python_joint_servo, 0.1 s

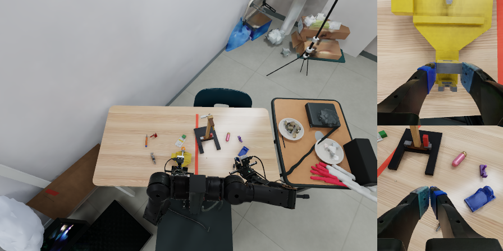R joints -47 84 -17 107 62 -7 31, 231 -229 173, 80 37 -47, 42 -91 1, 0. L joints 27 -12 24 113 -1 24 50, 185 94 70, 51 -3 -86, -6 -100 -1, 26. Camera -160 24 1328, 46 2 -89, 4 -100 0
right.servo_j([-0.818, 1.464, -0.297, 1.874, 1.075, -0.120, 0.539])
right.gripper.move(0.000)
left.servo_j([0.478, -0.214, 0.418, 1.970, -0.019, 0.415, 0.879])
left.gripper.move(0.026)

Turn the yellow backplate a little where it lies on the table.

left.servo_j([0.489, -0.313, 0.411, 1.978, -0.091, 0.297, 0.852])
left.gripper.move(0.000)
